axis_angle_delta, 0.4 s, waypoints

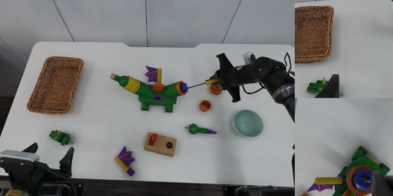R 381 -228 221, 40 32 -86, -79 -36 -50, 18. L 115 281 288, 86 -9 -51, -11 -99 -1, 99. Camera -3 -1 855, 44 3 -90, 1 -100 -3

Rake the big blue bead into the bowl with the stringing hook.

right position: -0.1 0.0 0.5; rotation: 0.89 -0.13 0.43 1.0; gripper: 0.0
left position: 0.0 0.0 0.0
